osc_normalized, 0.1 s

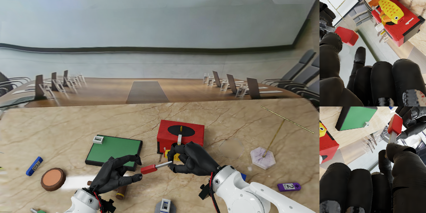R 371 -8 236, 0 99 -14, -100 0 0, 2, tips 17 -139 180, 15 -151 180, -3 -130 114, 11 -124 105, 25 -126 96. L 370 78 199, 1 -100 -1, 100 1 -1, 32, tips -20 135 203, -16 167 190, -25 138 99, -4 131 97, 12 130 94. Camera 33 23 810, 70 -2 -71, -5 -100 -2

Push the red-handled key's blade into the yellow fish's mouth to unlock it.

[0.000, 0.000, 0.000, 0.000, 0.000, 0.000, 1.00, 0.000, 0.000, 0.000, 0.000, 0.000, 0.000, 0.000, 0.000, 0.000, 0.000, 0.000, 0.000, 0.000, 0.000, 0.000, 0.000, -0.022, 0.001, 0.004, 0.001, 0.003, 0.38, 0.000, 0.000, 0.000, 0.000, 0.000, 0.000, 0.000, 0.000, 0.000, 0.000, 0.000, 0.000, 0.000, 0.000, 0.000]
